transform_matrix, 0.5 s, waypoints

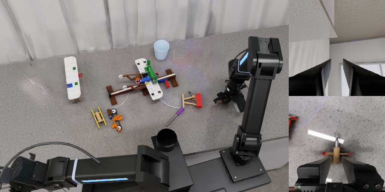R 294 -370 16, 1 0 -100, 20 -98 1, 25. L 84 499 261, 23 72 -65, -95 32 1, 22. Camera -237 174 1146, 50 -14 -85, -28 -96 0
right matrix: 0.980 0.197 0.008 0.294 0.197 -0.980 -0.004 -0.370 0.007 0.005 -1.000 0.016; gripper: 0.025
left matrix: -0.215 -0.948 0.235 0.084 -0.615 0.318 0.722 0.499 -0.759 0.011 -0.651 0.261; gripper: 0.022

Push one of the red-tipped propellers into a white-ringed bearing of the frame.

right matrix: 0.979 0.203 0.002 0.293 0.203 -0.979 0.001 -0.370 0.002 0.000 -1.000 0.016; gripper: 0.000
left matrix: -0.214 -0.948 0.235 0.085 -0.615 0.318 0.721 0.499 -0.759 0.009 -0.651 0.261; gripper: 0.021
